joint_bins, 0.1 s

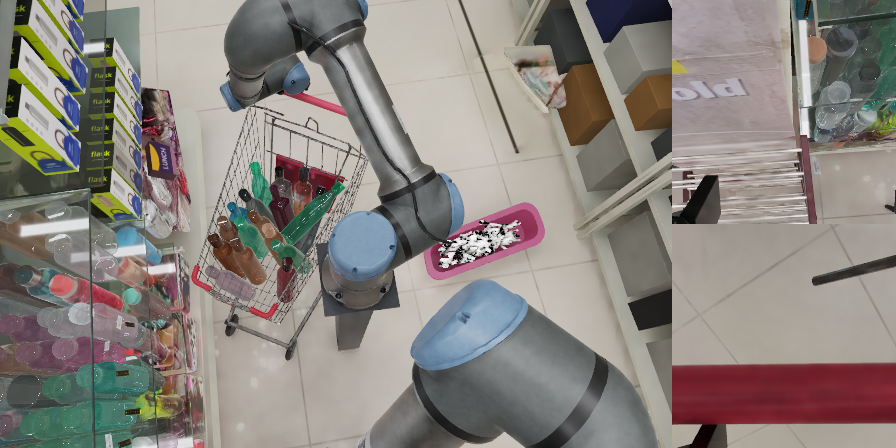R joints -157 -154 -91 -20 81 -129, 101 -943 -238, -11 -16 -98, 87 -50 -2, 87. L joints -46 -53 -110 -85 71 41, 371 303 436, 48 0 -88, -3 -100 -2, 88. Camera 78 -1 1015, -5 -35 -94, -99 13 0

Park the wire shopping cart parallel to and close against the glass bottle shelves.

130 128 127 129 128 128 255 128 128 128 128 128 128 255
